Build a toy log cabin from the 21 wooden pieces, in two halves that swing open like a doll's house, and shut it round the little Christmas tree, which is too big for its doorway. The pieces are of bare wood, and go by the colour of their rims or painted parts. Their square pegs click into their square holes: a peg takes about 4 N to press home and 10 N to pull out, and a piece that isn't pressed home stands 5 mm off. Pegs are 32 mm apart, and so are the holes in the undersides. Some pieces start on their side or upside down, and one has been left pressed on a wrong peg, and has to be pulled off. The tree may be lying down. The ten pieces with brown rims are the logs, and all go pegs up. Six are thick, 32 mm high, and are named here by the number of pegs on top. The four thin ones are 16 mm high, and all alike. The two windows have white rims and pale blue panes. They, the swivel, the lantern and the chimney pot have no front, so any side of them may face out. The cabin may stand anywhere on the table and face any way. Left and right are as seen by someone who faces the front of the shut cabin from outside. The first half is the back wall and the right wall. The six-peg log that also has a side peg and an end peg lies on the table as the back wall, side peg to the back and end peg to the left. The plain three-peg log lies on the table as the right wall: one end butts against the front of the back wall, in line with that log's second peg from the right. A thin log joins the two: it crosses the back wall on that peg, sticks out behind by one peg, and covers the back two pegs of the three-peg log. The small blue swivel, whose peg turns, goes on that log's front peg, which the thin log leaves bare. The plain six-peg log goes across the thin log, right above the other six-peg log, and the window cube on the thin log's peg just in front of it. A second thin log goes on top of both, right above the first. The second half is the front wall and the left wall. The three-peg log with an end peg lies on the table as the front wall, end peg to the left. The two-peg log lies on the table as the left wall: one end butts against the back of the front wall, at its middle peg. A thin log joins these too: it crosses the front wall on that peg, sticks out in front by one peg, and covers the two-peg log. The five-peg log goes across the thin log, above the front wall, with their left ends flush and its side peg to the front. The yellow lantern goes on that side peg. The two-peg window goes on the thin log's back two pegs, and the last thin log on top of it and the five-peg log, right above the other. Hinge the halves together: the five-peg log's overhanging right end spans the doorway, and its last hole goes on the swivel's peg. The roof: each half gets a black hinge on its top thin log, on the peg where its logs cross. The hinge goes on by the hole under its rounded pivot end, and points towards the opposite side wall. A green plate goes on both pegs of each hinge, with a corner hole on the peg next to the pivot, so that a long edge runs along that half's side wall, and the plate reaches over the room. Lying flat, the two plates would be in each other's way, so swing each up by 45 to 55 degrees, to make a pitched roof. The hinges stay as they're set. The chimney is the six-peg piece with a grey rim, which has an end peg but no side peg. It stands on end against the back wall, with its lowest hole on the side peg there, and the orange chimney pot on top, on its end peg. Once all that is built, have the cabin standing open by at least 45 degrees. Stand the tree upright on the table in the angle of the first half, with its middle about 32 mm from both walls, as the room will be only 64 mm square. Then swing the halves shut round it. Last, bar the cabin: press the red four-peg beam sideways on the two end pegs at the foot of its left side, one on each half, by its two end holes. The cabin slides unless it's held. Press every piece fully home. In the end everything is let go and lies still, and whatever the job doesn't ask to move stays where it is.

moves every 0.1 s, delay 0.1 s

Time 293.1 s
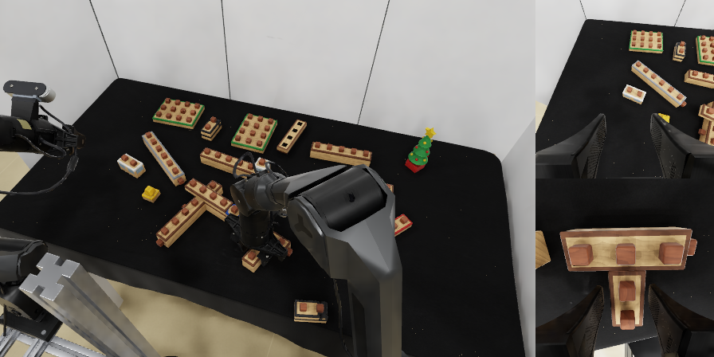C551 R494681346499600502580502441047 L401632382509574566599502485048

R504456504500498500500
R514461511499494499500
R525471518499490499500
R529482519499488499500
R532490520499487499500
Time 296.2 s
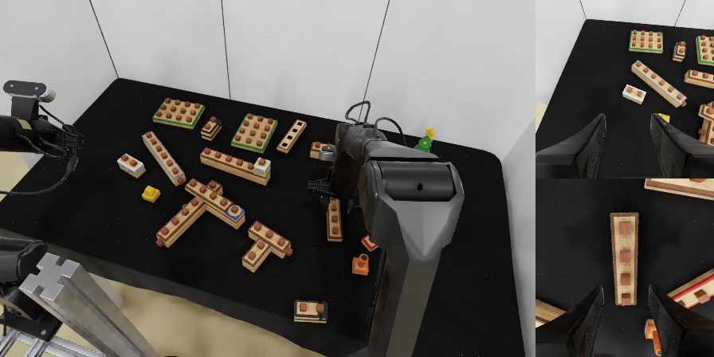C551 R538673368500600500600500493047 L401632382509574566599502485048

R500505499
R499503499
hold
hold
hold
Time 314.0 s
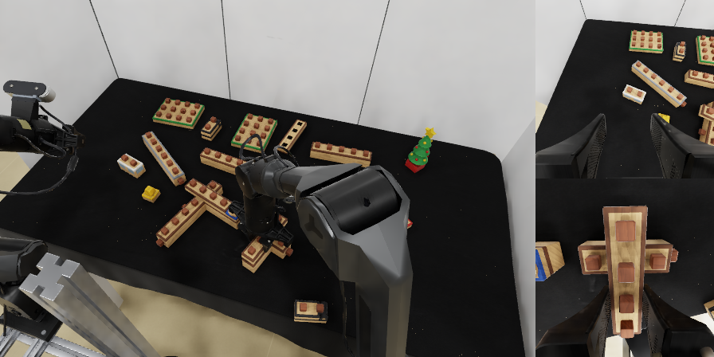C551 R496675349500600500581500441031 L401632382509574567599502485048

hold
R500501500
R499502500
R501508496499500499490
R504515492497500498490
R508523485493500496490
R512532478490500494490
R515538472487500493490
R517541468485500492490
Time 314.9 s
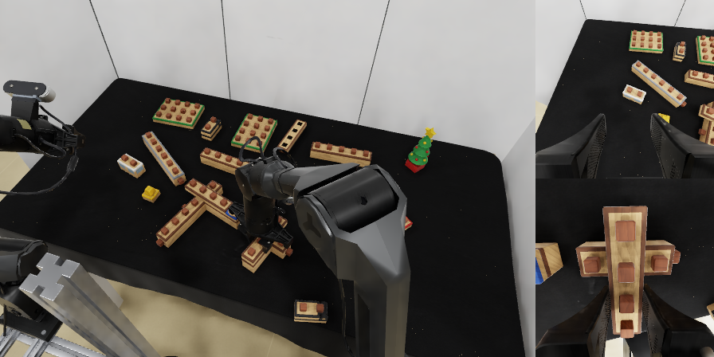C551 R496677349500600500581500441031 L401632382509574567599502485048

R517537469486499492490
R516533470487499493490
R516533470487500493490
R516533470487500493490
R509520482493500496490
R503507494498500499490
R500500498500500500490
R498495503502500501490
R499497500
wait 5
R500498499
R500497499499499500490
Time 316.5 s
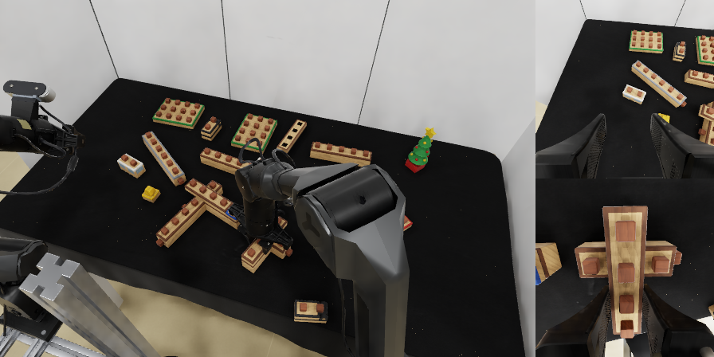C551 R496677349500600500581500441031 L401632382509574567599502485048

R500498500
R500500500
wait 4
R499499502
R498497502500501500490
R498499502
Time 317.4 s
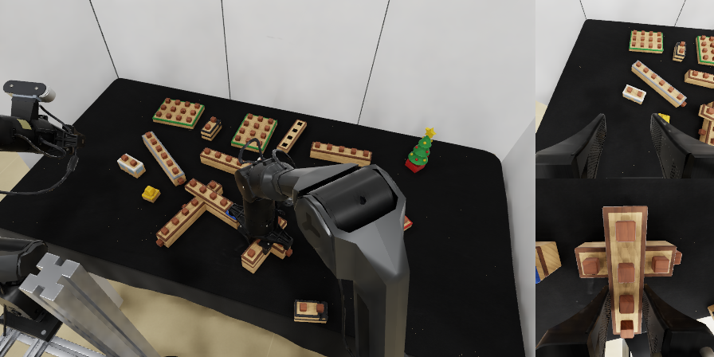C551 R496677349500600501581501442031 L401632382509574567599502485048

R499501501
R500502499
R500502499
R500502499
R500502499
R500502499
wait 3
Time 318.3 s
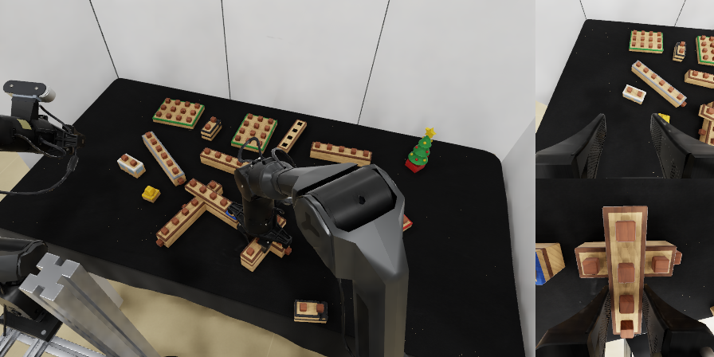C551 R496677349500600501581501441031 L401632382509574567599502485048

hold
hold
R500500500500500500507
hold
hold
hold
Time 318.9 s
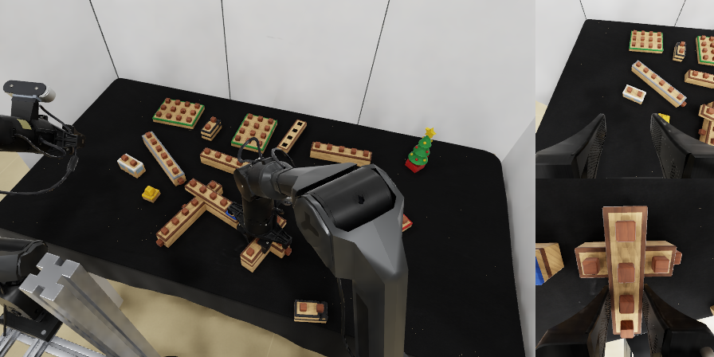C551 R496677349500600500581500441031 L401632382509574567599502485048

hold
R500500500500500500514
hold
R500500500500500500494
R500501499500500500487
R500501499500500500493
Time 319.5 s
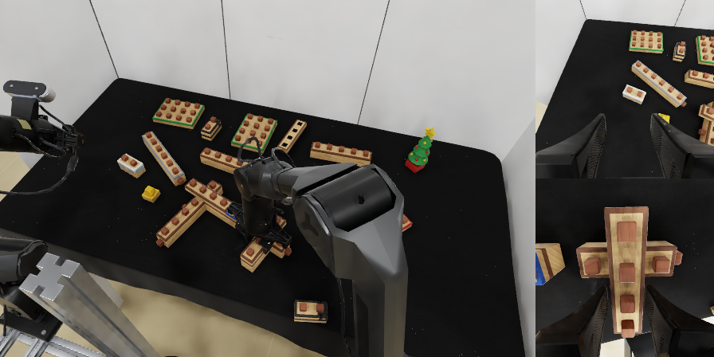C551 R496677349500600500581500441031 L401632382509574567599502485048

hold
hold
hold
R500501499500500500516
R500500500500500500516
R501500500500500500509
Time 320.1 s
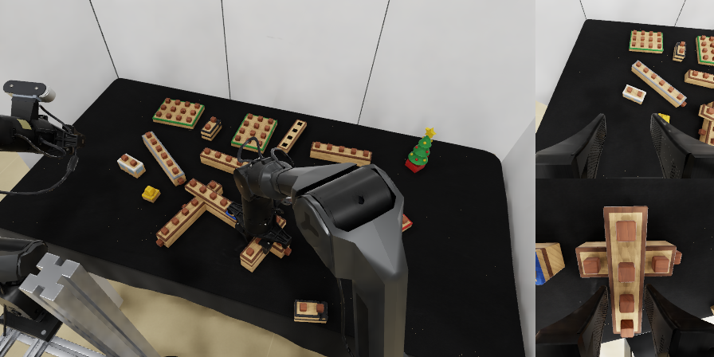C551 R496677349500600500581500441046 L401632382509574567599502485048

hold
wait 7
R499492500
R499483501
R499470502
R498458503
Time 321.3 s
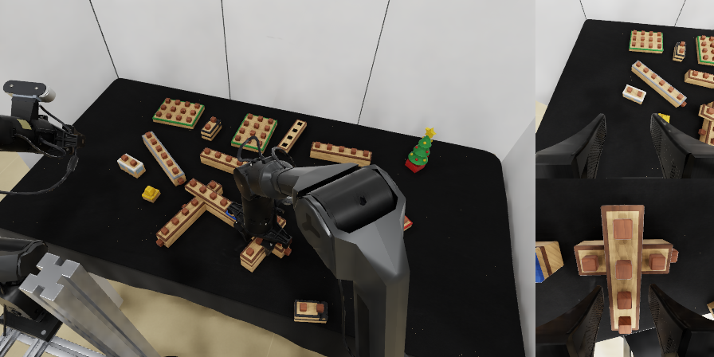C551 R496672349500600500581500441047 L401632382509574567599502485048

R498459502
R499465500
R499482499
R499494500
R498501501
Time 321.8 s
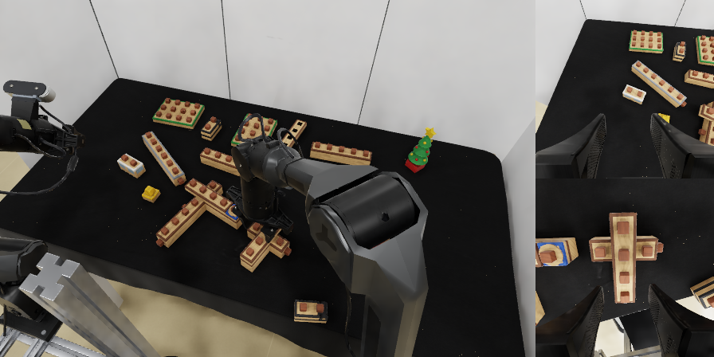C551 R496664349500600500580500441047 L401632382509574567599502485048

R498504501
R498507501
R499510500
R498509500
R498506500
R498503501
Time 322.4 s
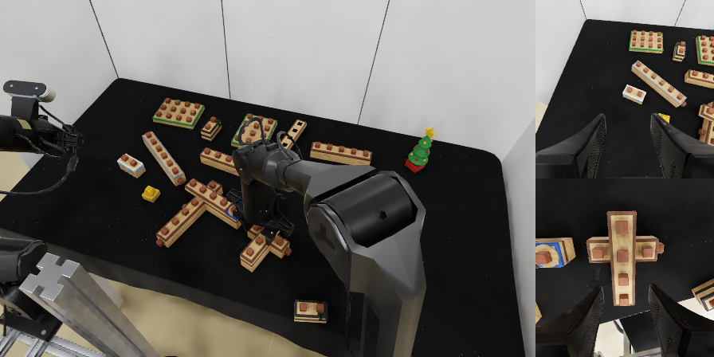C551 R496666349501600500580500441047 L401632382509574567599502485048

R498502501
R498502501
R498502501
hold
hold
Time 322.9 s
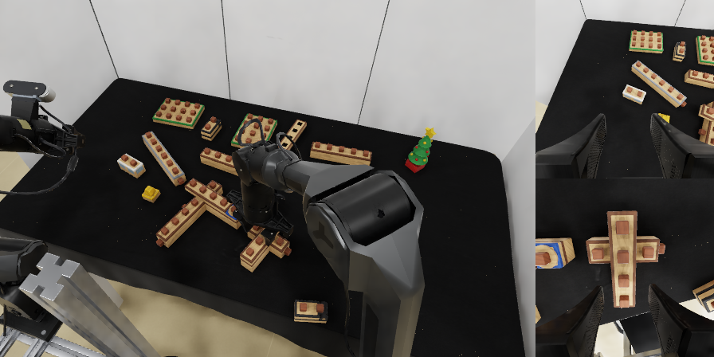C551 R496667349501600500581499441047 L401632382509574567599502485048

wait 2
R499508501
R499515501
R499518501501500501500
R500516499
R500513499
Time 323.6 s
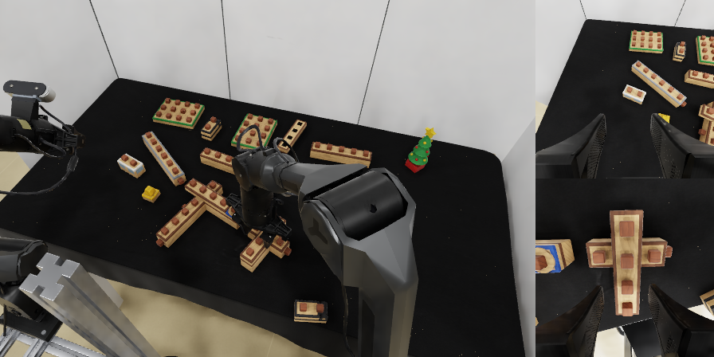C551 R495671350500600501581501441047 L401632382509574567599502485048

R501511499
R501510499
R501510499
R501509499
R502508498
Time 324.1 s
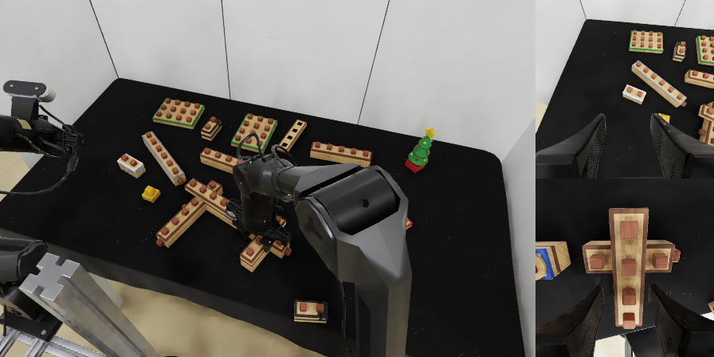C551 R495675350499600501581501441047 L401632382509574567599502485048

R502507498
R502505498
R502503499
R502502499499501499460
R502502499499501499460
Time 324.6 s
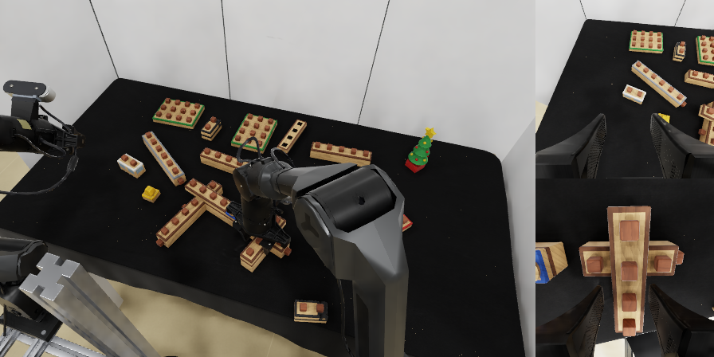C551 R495677350499600501581501441032 L401632382509574567599502485048

R502501499499501500467
R502501498499501500470
R502501499499500500470
R501501498499500500470
R501501498
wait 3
R502499498
R504498498
R504500498
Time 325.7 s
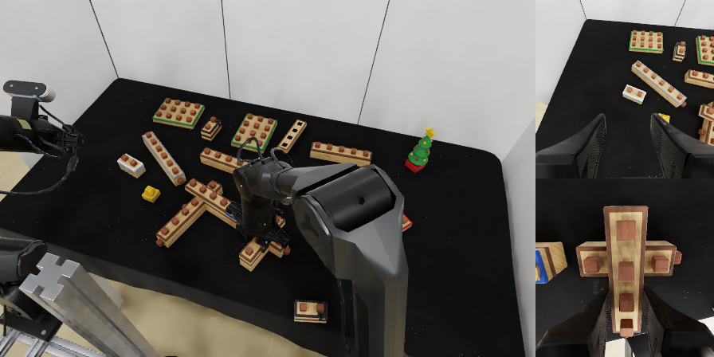C551 R495677350499600501581501441031 L401632382509574567599502485048

R503501498
R503501498
R503501498
R504501498
R504501498
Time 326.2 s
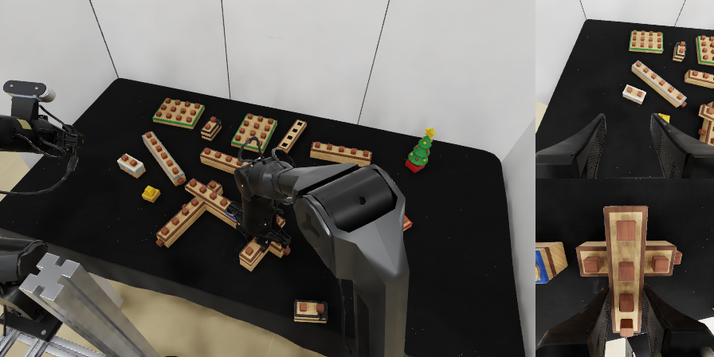C551 R495677350498600501581502441031 L401632382509574567599502485048

R503501498
R503501498
R503501499
R503501499
R504500498
R504498497500499499490
R504500497
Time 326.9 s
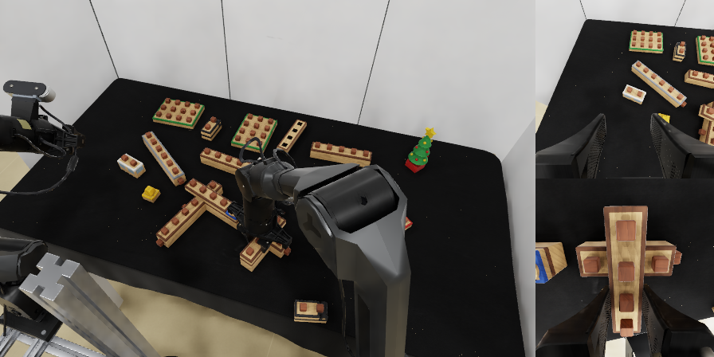C551 R496677349498600501581502441031 L401632382509574567599502485048

R502501498
hold
hold
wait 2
R500501500500500499507
hold
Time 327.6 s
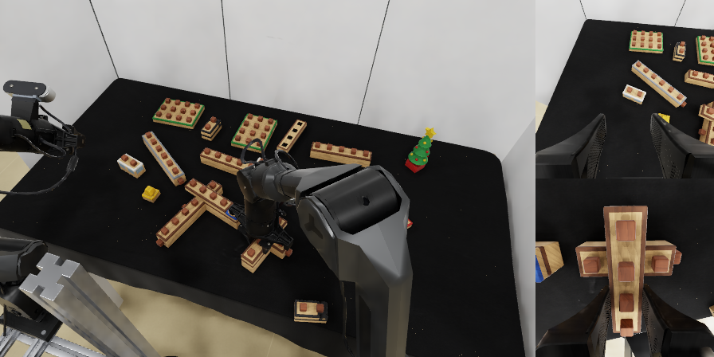C551 R496677349498600502581502441031 L401632382509574567599502485048

hold
hold
hold
R500501500500499499514
hold
R499499501500500500494
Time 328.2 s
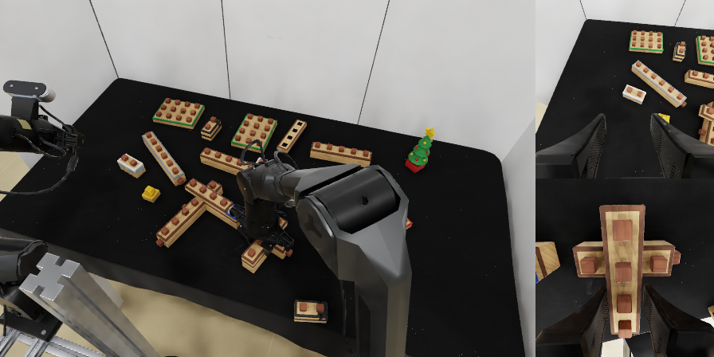C551 R497678348500600500581500442041 L401632382509574567599502485048

R497496504501500501487
R497495504501500501493
R497495503
R497496503
R498496504
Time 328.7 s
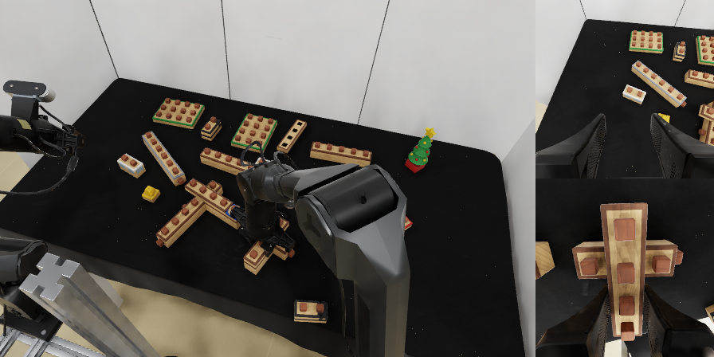C551 R497678348501600500581499442031 L401632382509574567599502485048

R498497503501500502516
R498497503501500501516
R498498501501500501509
R499498501
hold
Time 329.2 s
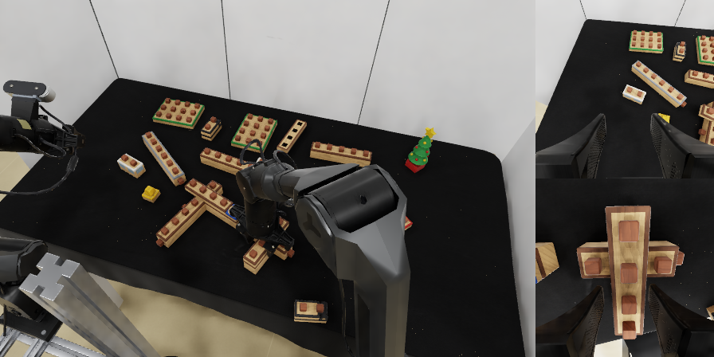C551 R497677348500600501581500442047 L401632382509574567599502485048

hold
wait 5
R500493500
R500485500
R500471501
R500461501
